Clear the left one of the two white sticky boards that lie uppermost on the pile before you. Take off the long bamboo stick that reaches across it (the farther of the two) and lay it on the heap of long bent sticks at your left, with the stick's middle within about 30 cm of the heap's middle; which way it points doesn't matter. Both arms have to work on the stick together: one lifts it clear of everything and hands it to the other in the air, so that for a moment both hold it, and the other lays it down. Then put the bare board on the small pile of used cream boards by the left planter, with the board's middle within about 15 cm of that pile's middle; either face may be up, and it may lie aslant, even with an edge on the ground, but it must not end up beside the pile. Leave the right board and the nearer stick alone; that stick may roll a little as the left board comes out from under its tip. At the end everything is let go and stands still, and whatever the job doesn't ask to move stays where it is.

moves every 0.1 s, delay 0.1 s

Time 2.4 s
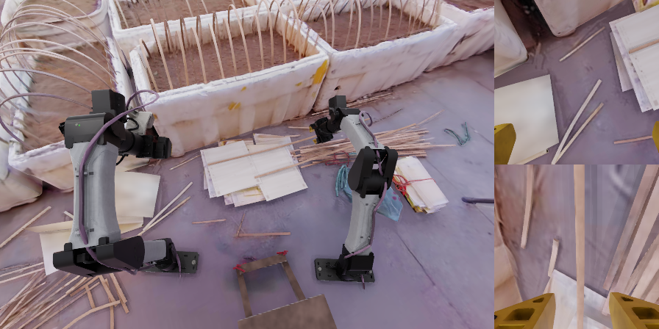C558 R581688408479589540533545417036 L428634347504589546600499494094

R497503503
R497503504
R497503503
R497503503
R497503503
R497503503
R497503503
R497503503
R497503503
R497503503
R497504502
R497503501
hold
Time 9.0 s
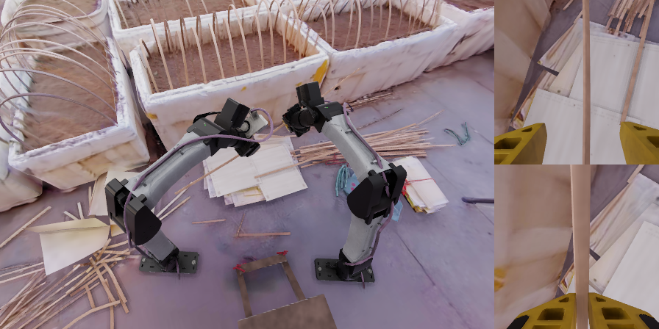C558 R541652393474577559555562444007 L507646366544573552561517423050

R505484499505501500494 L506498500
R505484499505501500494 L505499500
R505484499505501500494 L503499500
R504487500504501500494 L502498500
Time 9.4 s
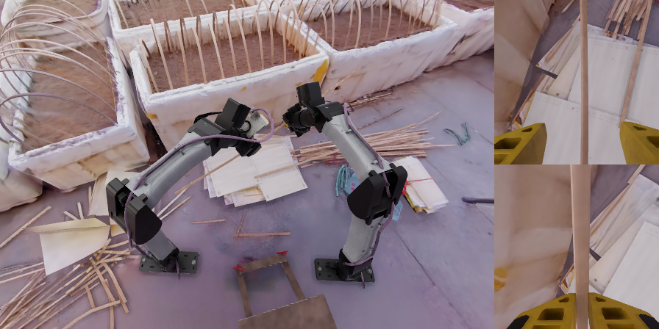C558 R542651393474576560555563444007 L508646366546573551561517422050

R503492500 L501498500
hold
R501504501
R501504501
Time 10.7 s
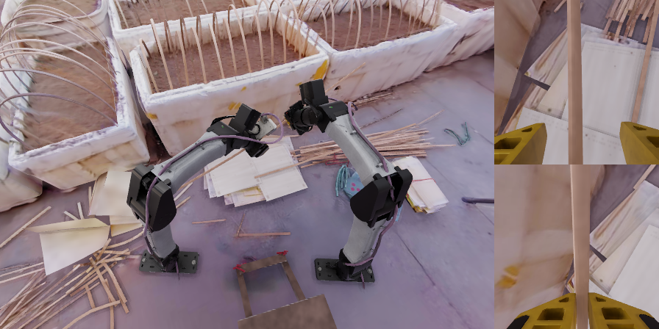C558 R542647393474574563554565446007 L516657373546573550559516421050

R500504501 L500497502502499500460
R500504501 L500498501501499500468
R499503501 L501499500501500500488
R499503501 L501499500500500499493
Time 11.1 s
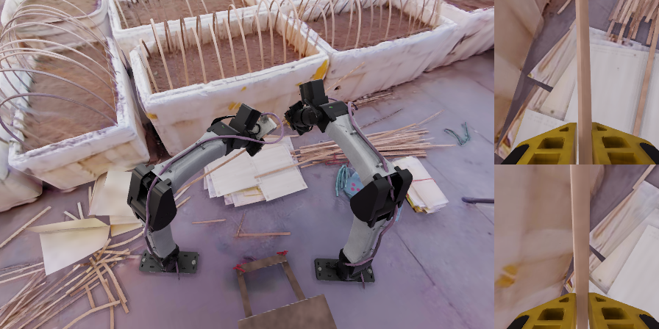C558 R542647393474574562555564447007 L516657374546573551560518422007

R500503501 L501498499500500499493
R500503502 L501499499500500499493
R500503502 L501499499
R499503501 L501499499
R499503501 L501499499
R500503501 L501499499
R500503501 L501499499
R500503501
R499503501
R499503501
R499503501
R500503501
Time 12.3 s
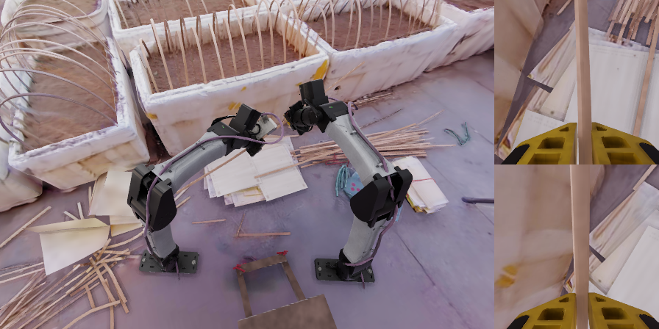C558 R542647393475574563555564447007 L516657374546572551560518422007

R500503501
R499503501
R499503501
R499503501
R499503501
R499503501
R499503501
R499503501
R499503501
R499503501
R499503501
R499503501
R499503501
R499503501
R498502501
R499502501 L500498500
L500498500
L500497500
R499501501500501501540 L500497500
R499501501500501501540 L500497501
R500501500500500500531 L500497501
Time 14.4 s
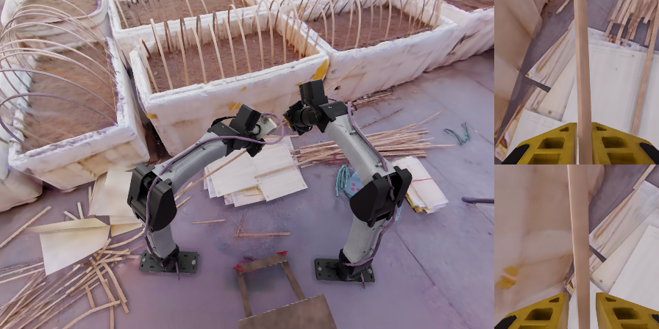C558 R542647393474573563553565446031 L517658373546573551560516422007

R501502498499498498506 L498497502
R501502497499498497500 L498498503502501502493
R501502497499497497500 L498497503503501502493
R501502497499497497500 L498497503503501502493
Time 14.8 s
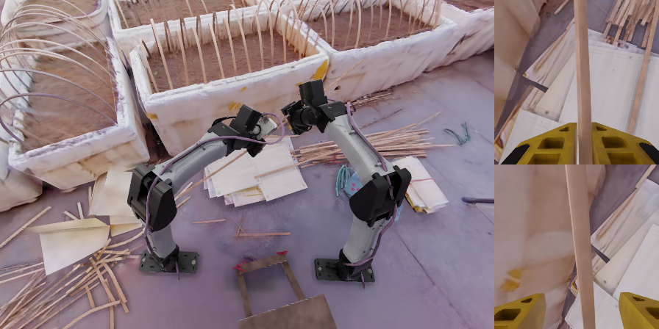C558 R542647394474573563551566445050 L517658373547573550561514422007

R502501497500497497500 L498497503503501502493
R503493490500497497500 L497497503503501502493
R506485483500497497500 L497497503503501503493
R514473470500497497500 L489488502503501501493
R522461456500497497500 L481478501503500499493
R538456445501497497500 L467459498504500496493
R552457440502497497500 L454447495504499495493
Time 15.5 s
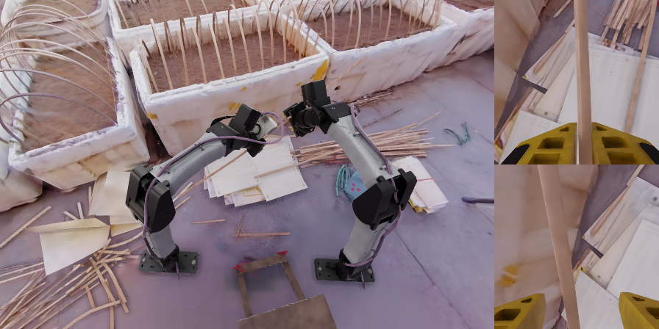C558 R544644389475574562551565444050 L516654372549571550561513422007

R562472440501496497500 L443439494503498494493
R563485443499495496500 L441439492502499494493
R555495448499493496500 L443440491502500494493
R548498453499492496500 L444440490502500494493
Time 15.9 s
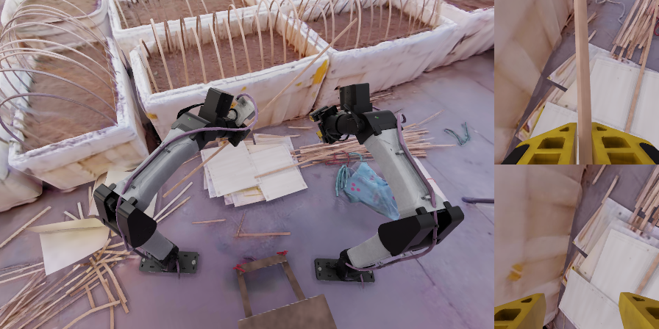C558 R565635374477573565548566443050 L500633370554563556567509426007

R534497460499490497500 L441444488501499494493
R523495466500490497500 L439447488501498495493
R509494475501490497500 L434455488501495496493
R500496480500491497500 L431461488500493497493
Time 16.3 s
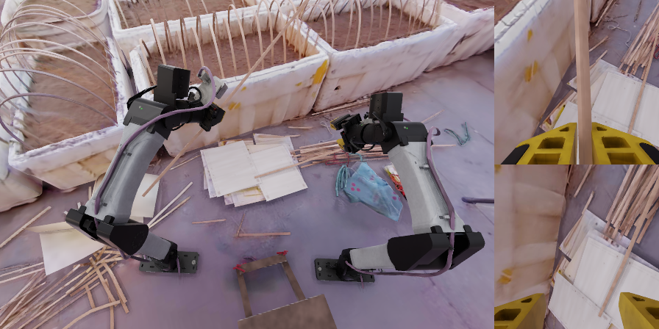C558 R578636366478573564548566442050 L481612369556554562573503432007

R497495484500492497500 L427470489500490498493
R497495486500493497500 L425474491500488499493
R498495486501494497500 L423483493499485500493
R498494487501494497500 L422489494499483501493
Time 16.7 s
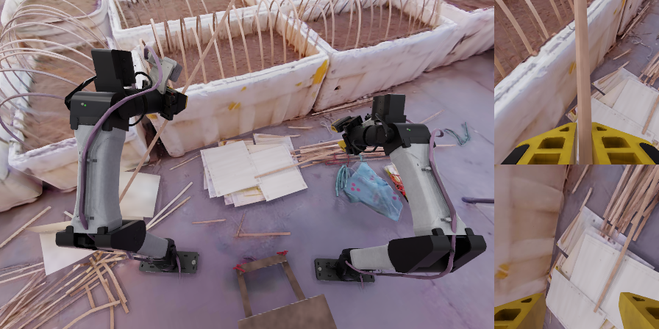C558 R578636364476574563550565443050 L456599368548549573584500445007

R499494487501495498500 L421497496498481501493
R499494487501495498500 L420503498498480502493
R499494487501495498500 L419504494498478502493
R499494487501495497500 L418503491498477503493
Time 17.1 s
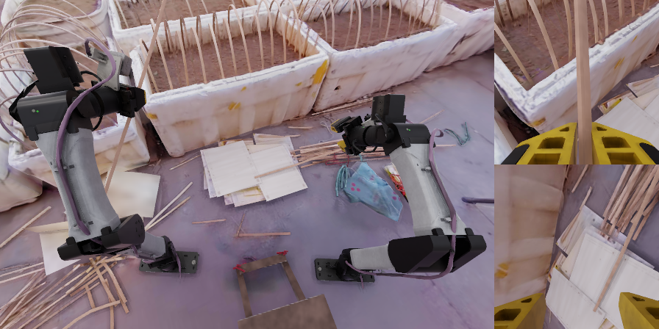C558 R578636364476574563550565443050 L429595365528547584595498469007

R499494487501495497500 L418502485499476503493
R499493487501495497500 L418501480499475503493
R499494488501495497500 L420503473498475502493
R499494488501495497500 L421503467498475502493
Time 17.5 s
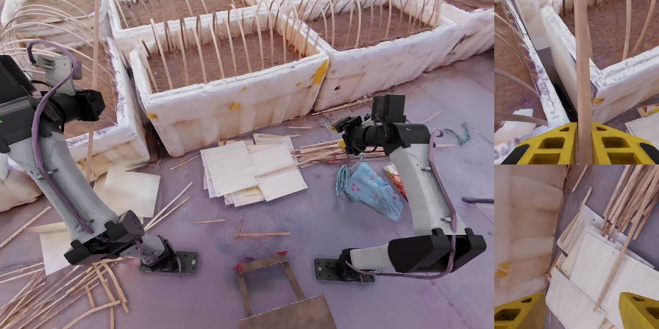C558 R578636364476574563550565443050 L403594359502547588600497499007

R499493487501495497500 L425503461498475502493
R499493487501495497500 L427505457497474502493
R499494487501495497500 L431506451497474501493
R499493487501495497500 L434507446497473501493
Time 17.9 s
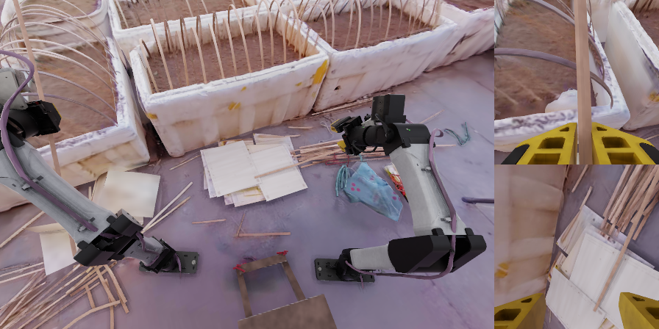C558 R578636364476574563550565443050 L379593345475546585595498530007

R499494487501495497500 L437507439496472501493
R500494488501495497500 L441508435496472501493
R499494488501495497500 L446508429496471501493
R499494487501495497500 L450509425495470500493
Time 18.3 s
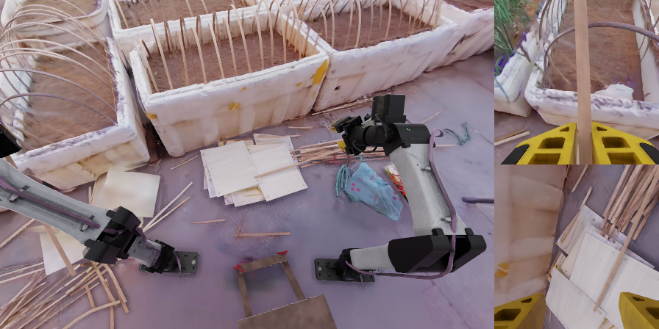C558 R578636364476574563550565443050 L361594325451547573582497557007

R499494487501495497500 L456508421495470500493
R499493487501495497500 L461506419495470501493
R499494487501495497500 L465508416495471500493
R499494488501495497500 L468510415495471499493
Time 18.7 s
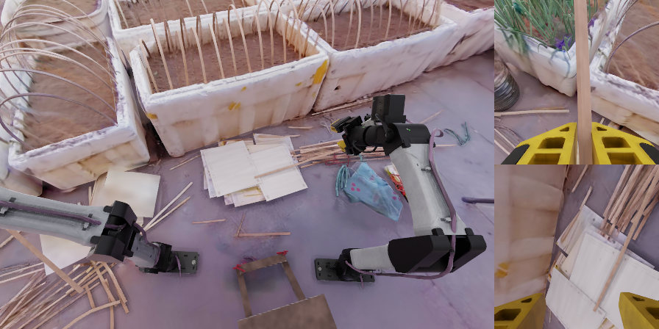C558 R578636364476574563550565443050 L349595301430548553559496581007

R499494487501495497500 L467516415495472498493
R499493488501495497500 L465523416494473496493
R499493487501495497500 L461535417494474494493
R499494487501495497500 L459542417495475492493
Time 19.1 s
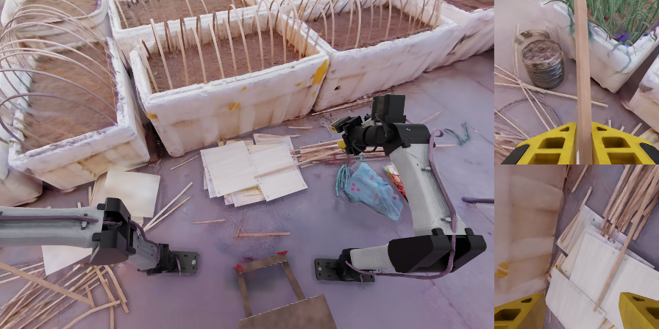C558 R578636364476574563550565443050 L342597276419550530532496595007

R499494487501495497500 L460550420495477491493
R499494488501495497500 L460551422494478491493
R499494487501495497500 L462557427494480490493
R499493487501495497500 L462560430494482489493
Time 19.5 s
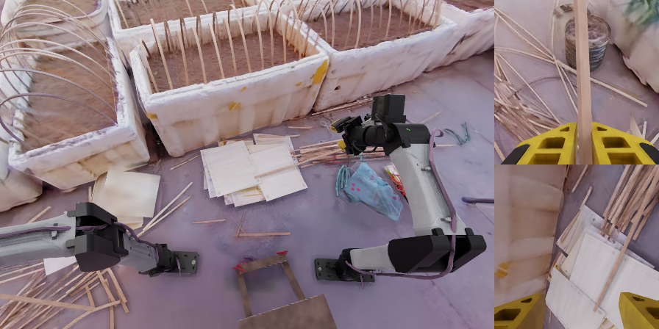C558 R578636364476574563550565443050 L332612255420559512509493599007

R499494488501495497500 L464566433494484488493
R499493488501495497500 L464569435494485487493
R499493488501495497500 L467573438495486487493
R499494487501495497500 L468574440495486487493
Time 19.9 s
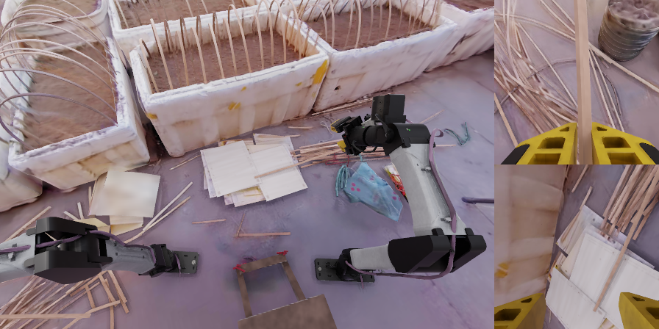C558 R578636364476574563550565443050 L322631239427569500494493600007

R499493487501495497500 L470576442495487486493
R499494487501495497500 L471578443495488486493
R499494488501495497500 L473579447495490486493
R499493488501495497500 L474576450495491488493
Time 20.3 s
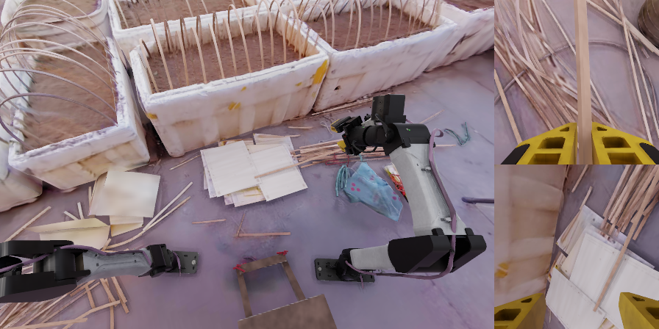C558 R578636364476574563550565443050 L312656226439579494482494598007

R499494487501495497500 L478574458495493489493
R499493487501495497500 L481574464495496490493
R499493488501495497500 L486569471496497491493
R499494487501495497500 L489562476496499493493
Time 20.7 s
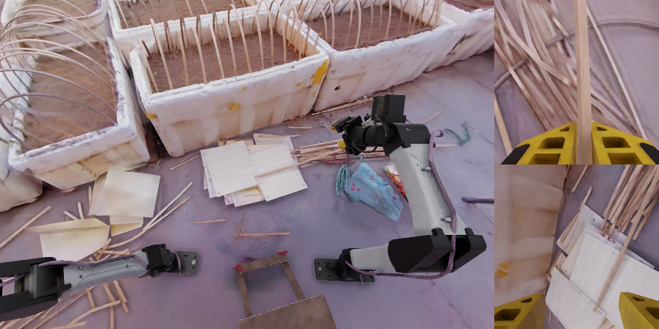C558 R578636364476574563550565443050 L306679218449585491475495597007

R499494487501495497500 L494548479495499495493
R499494487501495497500 L496538481495500497493
R499494487501495497500 L500534484495500497493
R499493488501495497500 L503538486496500496493
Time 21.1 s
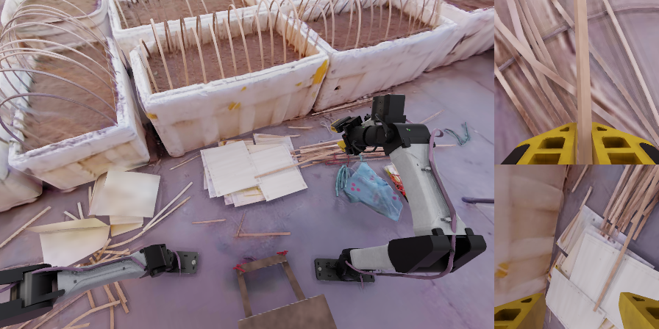C558 R578636364476574563550565443050 L302690216450586490474496597007

R499494489501496498500 L506536488497500495493
R500496492501497499500 L506531488497500495493
R500498495 L506524488497500495493
R500499496 L505521488497500495493
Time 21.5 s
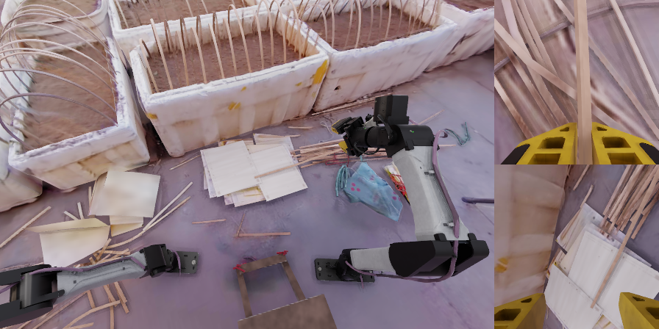C558 R578635362475573563553565445050 L302694216450586490474497597007

R500499496 L507522488497500494493
R501499496 L507522489497500494493
R501499496 L507522489497500494493
R501499496 L507522489497500494493
R501499496 L507522489497500494493
R501499496 L507522489497500494493
R500498497 L507522489497500494493
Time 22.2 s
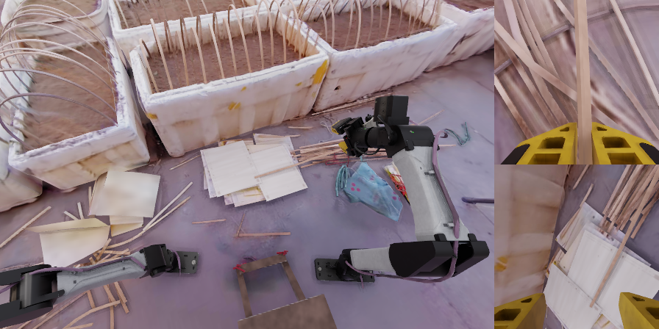C558 R578635362475573563553565446050 L302694215450586489474497597007

R500499498 L507522489498500494493
L507519491498501495493
L506511492498501497493
L504502492
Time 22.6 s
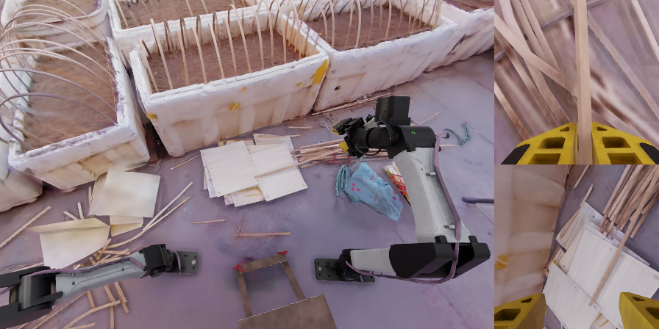C558 R578635361474573563554565446050 L303699215453587489473498596007

L504501494
L504501494
L504502494
L504502495
L504502495
L504501495
L504502495
L504502495
L504502495
L504502495
L504502495499501498523
L504502495499501498523
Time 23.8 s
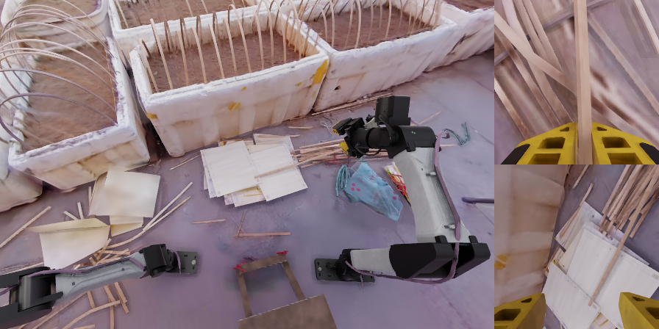C558 R578635361474573563554565446050 L303699214453587488474499597009

L503502497499500498518
L503501498
L502501499
L502502500
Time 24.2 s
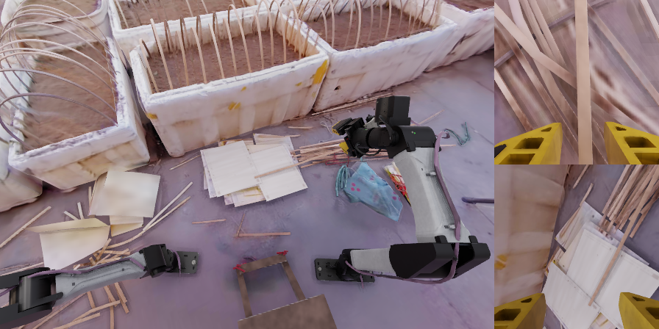C558 R578635361474573563554565446050 L303699213453587487474500597028

L505491501500501499513
L509480502500501499513
L518465511501502497508
L526450519501504496500
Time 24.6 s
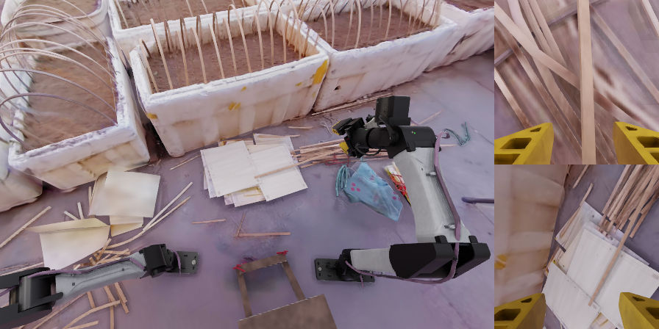C558 R578635361474573563554565446050 L304699213454588488474500597041

L536435534501507496500
L544429547501509495500
L552434557502511492500
L553443565503513490500
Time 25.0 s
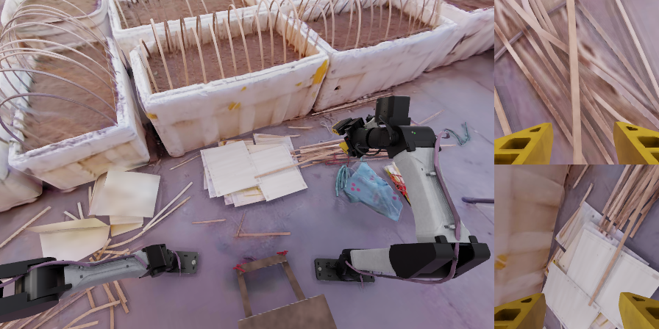C558 R578635361474573563554565446050 L313683220456589490478501597041

L556454569503514488500
L561462569504513487500
L564467570504513487500
L565468570504513488500
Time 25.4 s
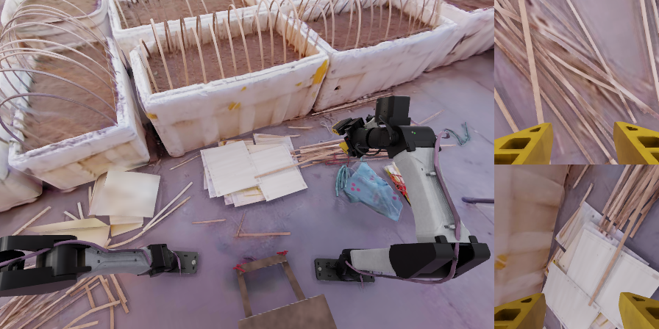C558 R578635361474573563554565446050 L326667239462592496491500600041

L566472571504514488500
L566476571504514488500
L567483571505514488500
L568488571506514488500
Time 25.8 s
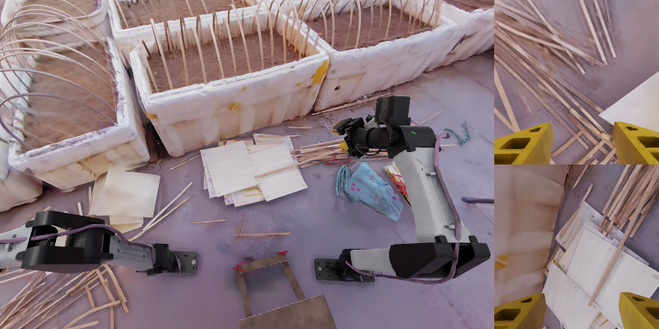C558 R578635361474573563554565446050 L342658261469595504506498600041

L570493570506513487500
L569495570507513487500
L570498569508514487500
L571501566508514486500
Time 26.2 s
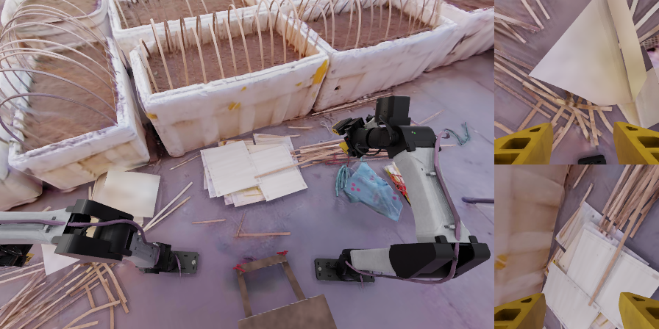C558 R578635361474573563554565446050 L360655284479597512524493597041

L573504563508514485500
L573506561508514485500
L575509559508514484500
L575510556508514484500
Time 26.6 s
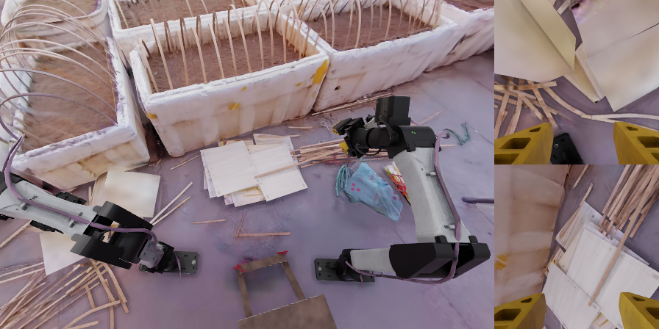C558 R578635361474573563554565446050 L379657305492598521542485589041

L576510553507513484500
L575511552507513484500
L574511550507513484500
L573511549507513484500
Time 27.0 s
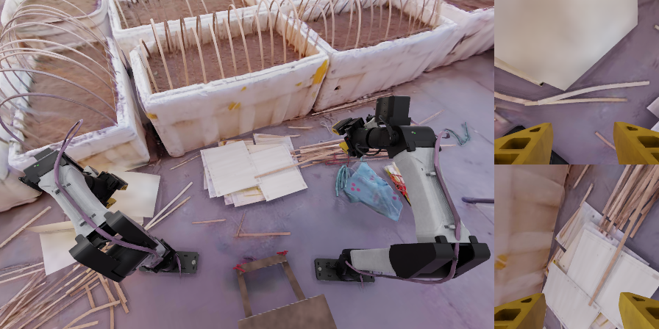C558 R578635361474573563554565446050 L401662324510596525557474578041

L573511547506512484500
L574511547506512484500
L574513545505512484500
L575513544505512484500
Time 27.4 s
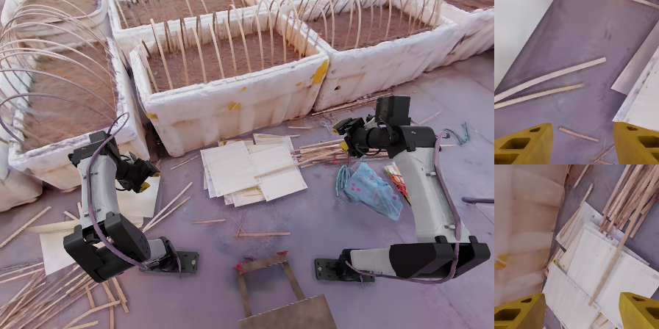C558 R578635361474573563554565446050 L424667339527593527568462563041

L576512542505512484500
L577511542506512484500
L579512540506512485500
L579512539506512485500
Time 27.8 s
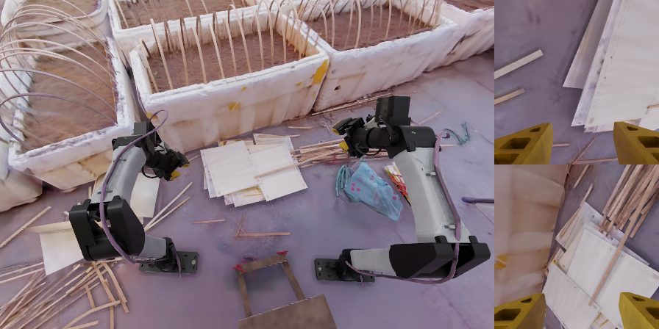C558 R578635361474573563554565446050 L447673353542587525572451549041

L579513537507511485500
L578512536507511485500
L571509533508510486500
L565507529508509487500
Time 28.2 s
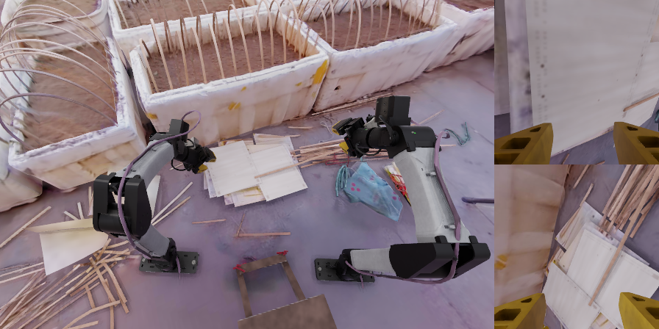C558 R578635361474573563554565446050 L470681363554581522573442536041

L553501526508506489500
L544496522508505490500
L529492516506503492500
L518490510504502494500
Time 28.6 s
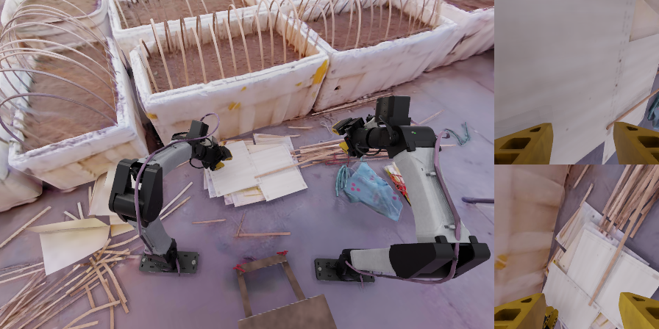C558 R578635361474573563554565446050 L485686370561576522570435528041

L511490505502502495500
L509490502501502496500
L509492500500502497500
L508493500499502497500
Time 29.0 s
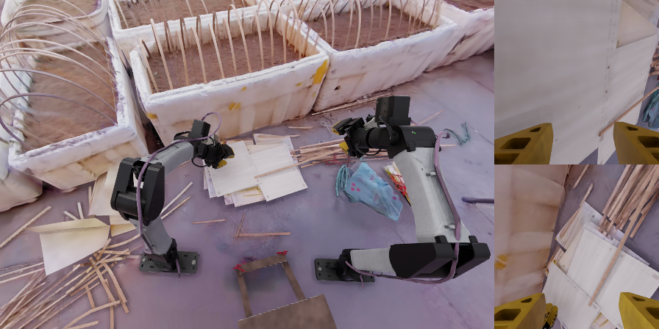C558 R578635361474573563554565446050 L486685372563574524569433526041

L508493500499502497500
L508493499499502497500
L507494498499502497500
L507494498499502497500
